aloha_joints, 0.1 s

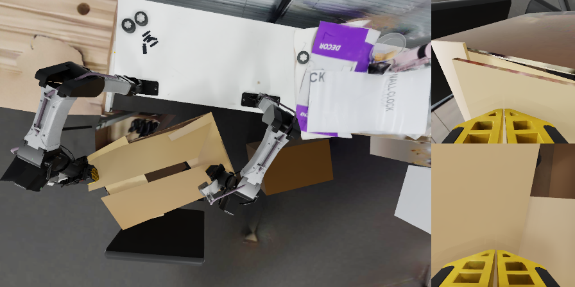R joints 158 107 100 -68 36 21, -342 -72 187, 2 62 -78, 73 52 43, 0. L joints 156 97 89 -55 -36 51, -403 379 217, -58 -39 -71, 68 25 -69, 0. Camera -115 -35 942, -13 -7 -99, 11 -99 6
[2.724, 1.685, 1.558, -0.963, -0.627, 0.899, 0.00, 2.764, 1.876, 1.748, -1.181, 0.634, 0.372, 0.00]

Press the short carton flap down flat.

[2.771, 1.747, 1.570, -0.939, -0.568, 0.939, 0.00, 2.757, 1.893, 1.755, -1.193, 0.617, 0.371, 0.00]
